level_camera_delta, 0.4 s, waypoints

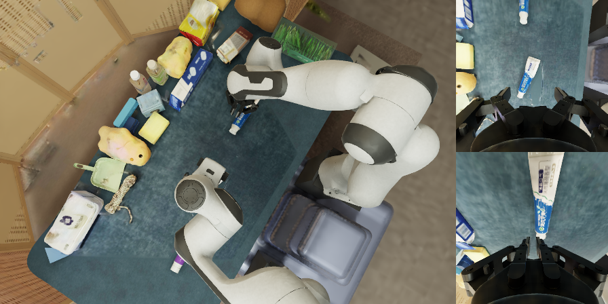R 34 1186 332, -28 88 -39, 85 3 -53, 13. L -65 1055 47, 5 99 10, 86 1 -51, 85. Camera 1283, 0 99 15, 100 0 0

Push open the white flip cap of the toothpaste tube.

R533523515509497490549 L500500500500500500500
